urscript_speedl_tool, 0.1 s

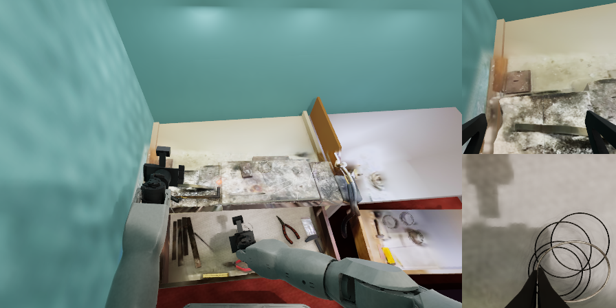R 38 1048 279, -12 88 46, 97 0 25, 1. L -235 722 442, -8 61 79, 99 13 -1, 89. Base. Camera 882, 0 82 57, 100 0 0

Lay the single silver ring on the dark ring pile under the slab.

speedl(in_tool([0.013, -0.050, 0.008, 0.10, 0.03, 0.01]), a=5) # right
rq_move(255) # right
speedl(in_tool([0.000, 0.000, 0.000, 0.00, 0.00, 0.00]), a=5) # left
rq_move(3) # left
set_base([0.000, 0.000, 0.00])
